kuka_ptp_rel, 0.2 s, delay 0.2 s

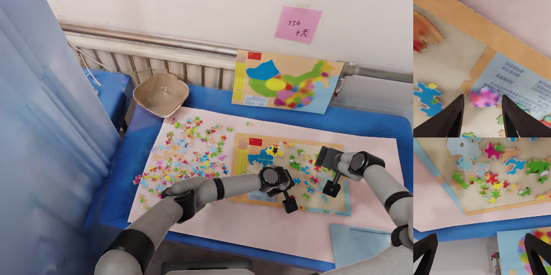R joints -89 69 -104 -82 -53 -26 -21, 402 -449 157, 39 -20 -90, 45 89 0, 89. L joints -45 -22 -79 -59 -47 8 -78, 368 -254 22, 10 3 -99, -34 94 -1, 38. Camera -3 6 1101, 49 -2 -87, -4 -100 0

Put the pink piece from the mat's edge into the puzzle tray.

R: GRIP(90.0)
L: PTP_REL {A1 -4.23, A2 4.42, A3 1.24, A4 -8.75, A5 2.93, A6 1.99, A7 -3.48}
L: GRIP(67.1)
